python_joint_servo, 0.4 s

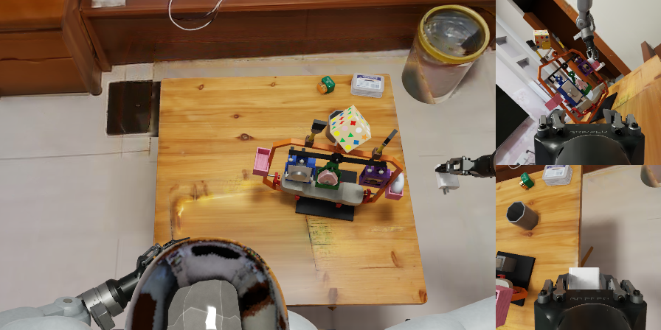R joints 33 21 -109 67 101 -35 -29, 499 -516 130, 34 32 -89, 4 -95 -32, 50. L joints 79 -22 27 -103 24 -33 -33, 285 92 160, 52 -85 -3, -63 -36 -69, 63. Camera -64 -32 1318, 44 0 -90, 0 -100 0
right.servo_j([0.574, 0.366, -1.909, 1.161, 1.767, -0.613, -0.504])
right.gripper.move(0.050)
left.servo_j([1.374, -0.386, 0.463, -1.801, 0.411, -0.578, -0.584])
left.gripper.move(0.063)

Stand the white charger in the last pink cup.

right.servo_j([0.702, 0.213, -1.994, 1.325, 1.740, -0.619, -0.491])
right.gripper.move(0.008)
left.servo_j([1.363, -0.437, 0.468, -1.769, 0.463, -0.576, -0.588])
left.gripper.move(0.062)
